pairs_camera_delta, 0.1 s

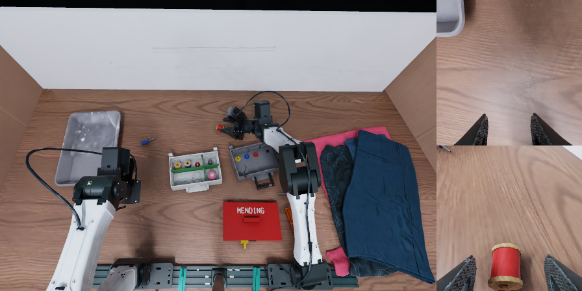R 23 -85 982, -89 -7 45, 27 -87 40, 49. L -285 142 712, -24 21 95, 97 6 23, 30. Camera 876, 1 -45 -89

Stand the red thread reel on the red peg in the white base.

R: position x=+0 y=+11 z=+15 rotation rx=-1.1 ry=+0.1 rz=-0.1 grip=+1 | L: position x=+0 y=+0 z=+0 grip=-1
